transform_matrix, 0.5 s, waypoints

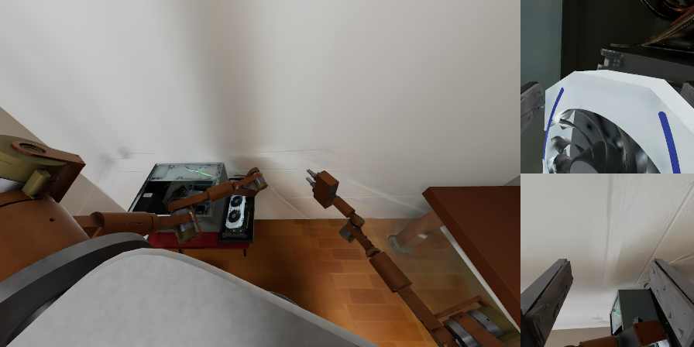R 705 41 277, 64 76 -10, -4 -10 -99, 44. L 574 389 88, -3 42 -91, 47 -79 -38, 78. Base. Head 23 49. Camera 114 22 919, 60 28 -75, 38 -92 -4
right matrix: 0.766 -0.035 0.642 0.705 -0.642 -0.099 0.760 0.041 0.037 -0.994 -0.099 0.277; gripper: 0.044
left matrix: 0.880 0.474 -0.025 0.574 0.440 -0.794 0.421 0.389 0.179 -0.381 -0.907 0.088; gripper: 0.078
base: 0.000 0.000 0.000
head: 0.398 0.852

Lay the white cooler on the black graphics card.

right matrix: 0.767 -0.030 0.641 0.704 -0.640 -0.106 0.761 0.041 0.045 -0.994 -0.100 0.277
left matrix: 0.880 0.474 -0.023 0.572 0.439 -0.795 0.418 0.391 0.180 -0.378 -0.908 0.079; gripper: 0.037
head: 0.396 0.848
